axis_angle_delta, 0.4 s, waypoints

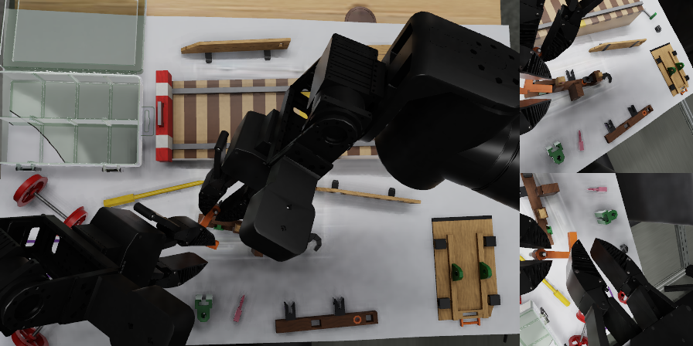R 293 -3 149, -40 42 -81, 45 86 23, 12. L 242 21 161, -3 -58 -82, -90 37 -24, 21. Camera 295 -1 699, 7 -10 -99, -1 -100 9

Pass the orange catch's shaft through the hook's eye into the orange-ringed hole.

right position: -0.1 0.0 0.0; rotation: 0.41 0.91 0.00 0.2; gripper: 0.0
left position: -0.1 -0.8 -0.7; rotation: 0.09 0.91 -0.39 1.0; gripper: 2.1
